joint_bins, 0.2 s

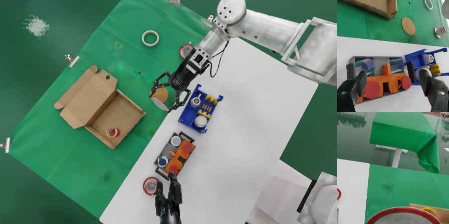R joints 66 21 -124 30 104 -76 -25, 499 -8 240, 16 86 -48, 98 -8 19, 85. L joints 23 -70 89 -103 -126 27 -54, 324 214 209, 50 -56 -66, -13 -80 58, 75. Camera 402 84 886, 8 -13 -99, -83 -55 0

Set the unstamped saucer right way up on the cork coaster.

131 125 124 123 123 130 114 152 128 126 126 133 134 132 139 166
